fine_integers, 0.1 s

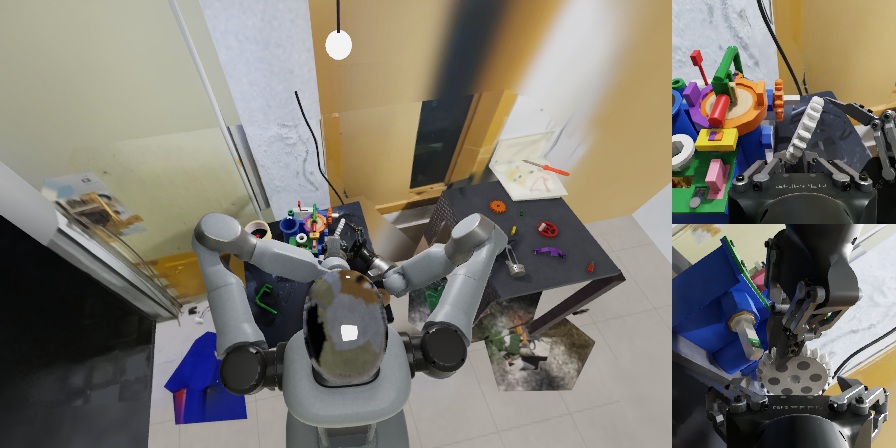R 532 -31 98, 79 62 1, 32 -42 85, 102. L 501 -12 97, 78 -6 -63, -8 -100 0, 20. Camera -173 16 1247, 54 -3 -84, -8 -100 -2
53187,-3146,9761,13792,15258,20396,10180,50103,-1248,9733,28039,-1144,13386,1992

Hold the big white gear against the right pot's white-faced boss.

53538,-2944,9846,13738,15266,20391,10177,50086,-1245,9714,28047,-1149,13366,0
